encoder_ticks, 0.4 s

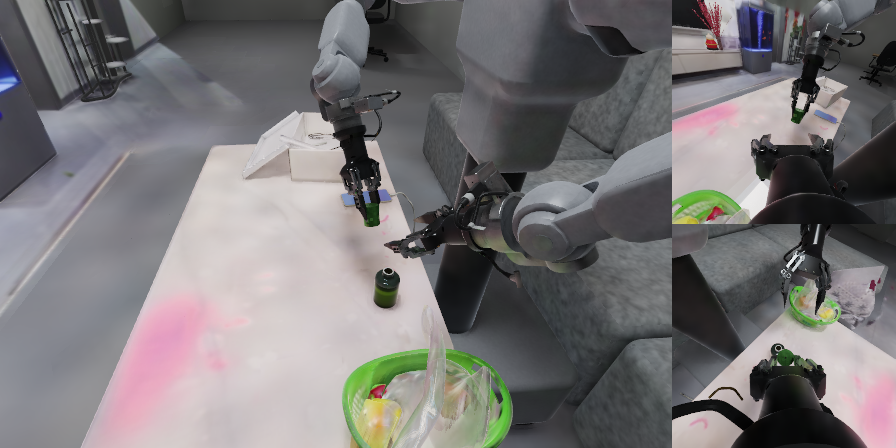R joints 18 50 -79 112 22 -16 -43, 269 46 229, -22 49 -85, 78 61 15, 34. L joints 22 10 72 -132 -51 -13 6, 229 159 266, 44 -69 -58, -77 -62 16, 85. Camera 396 708 713, -6 -79 -61, -100 7 0
2247,2616,1151,3326,2302,1871,1557,34,2300,2165,2872,542,1469,1897,2111,85

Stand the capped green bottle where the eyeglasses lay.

2261,2721,1132,3305,2276,1808,1529,1,2374,2072,2924,606,1588,1844,1972,86
